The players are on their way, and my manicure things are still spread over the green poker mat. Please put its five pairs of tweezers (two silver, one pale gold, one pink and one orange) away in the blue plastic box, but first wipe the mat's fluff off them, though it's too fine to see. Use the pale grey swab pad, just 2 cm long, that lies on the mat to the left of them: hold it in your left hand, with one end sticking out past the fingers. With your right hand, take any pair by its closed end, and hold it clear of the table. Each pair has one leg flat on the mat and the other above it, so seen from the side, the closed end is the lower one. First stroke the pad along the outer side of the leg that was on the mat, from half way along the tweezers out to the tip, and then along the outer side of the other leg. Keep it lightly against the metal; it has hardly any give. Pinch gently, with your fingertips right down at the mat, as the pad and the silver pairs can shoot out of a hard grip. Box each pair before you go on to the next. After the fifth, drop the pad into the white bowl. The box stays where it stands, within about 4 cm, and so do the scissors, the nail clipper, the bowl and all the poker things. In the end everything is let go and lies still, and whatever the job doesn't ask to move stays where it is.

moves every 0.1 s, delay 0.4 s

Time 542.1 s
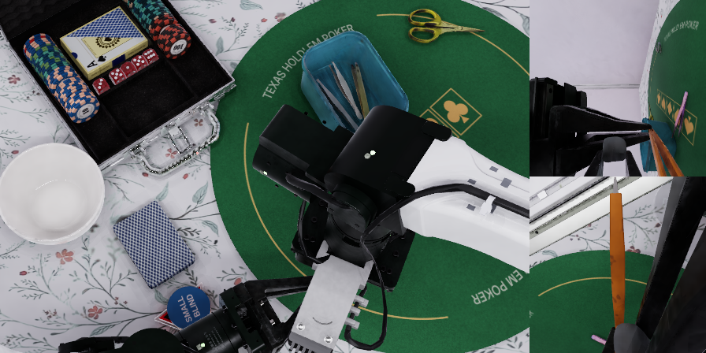C568 R529692301501599490408505540005 L524685297586500551500600501017

R505488514504504503500
R506488518504505503500
R508488521505506503500
R509487521505506503500
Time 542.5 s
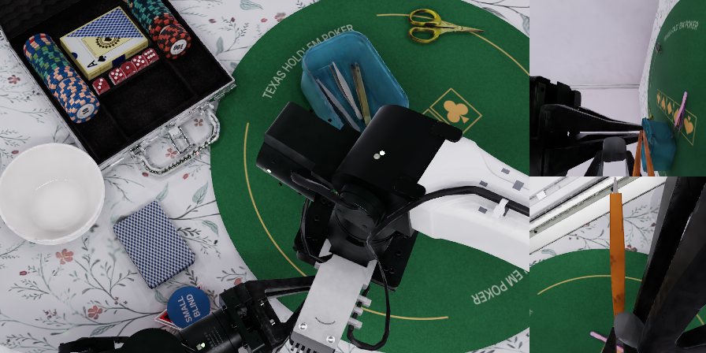C568 R528691301499600491408503540005 L524685297586500551500600501017

R510488519504506502500
R510488519505506502500
R511487519505506502500
R512488518505506502500
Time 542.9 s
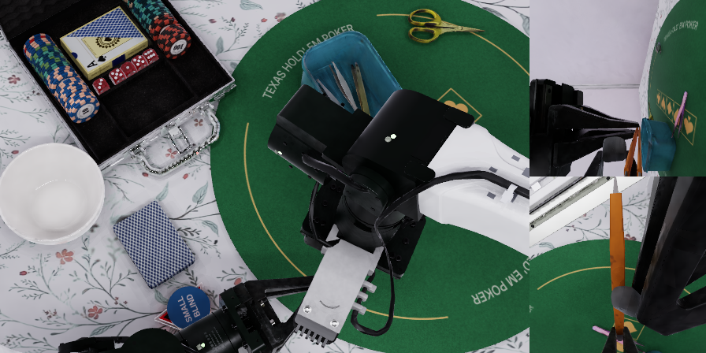C568 R530691305498600491411502545005 L524685297586500551500600501017

R512488518505506502500
R511487516505505502500
R510487514505504502500
R506487510505503502500
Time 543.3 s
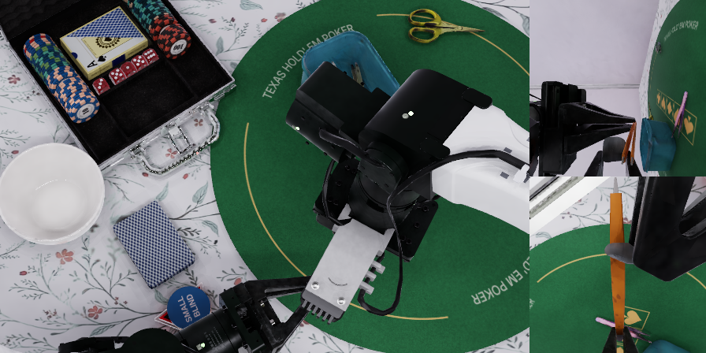C568 R533690309497600491413502549005 L524685297586500551500600501017

R506488509505503502500
R507488510505503502500
R509488511505503502500
R509488511504504502500
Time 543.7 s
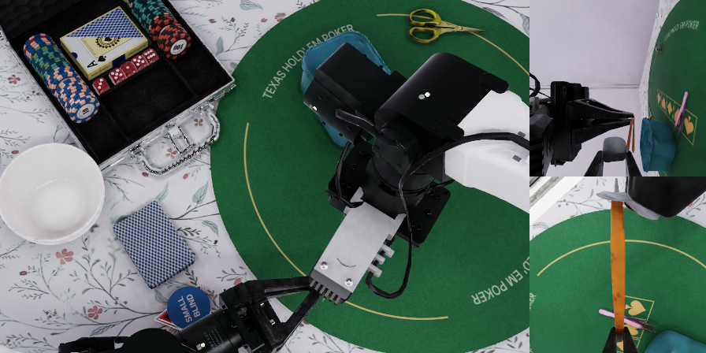C568 R536690313497600492416502554005 L524685297586500551500600501017

R507488508504502502500
R504488505504501502500
R502488504504500502500
R502488503504500502500
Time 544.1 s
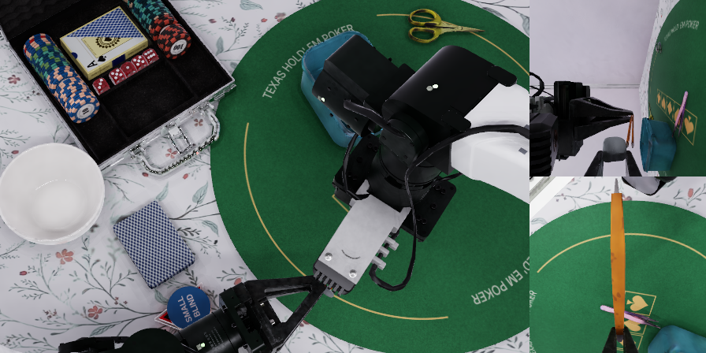C568 R538690315497600492418502557005 L524685297586500551500600501017

R502488503504500502500
R502488503504500502500
R502489503504500501500
R501493503503500501500
R501497502
hold
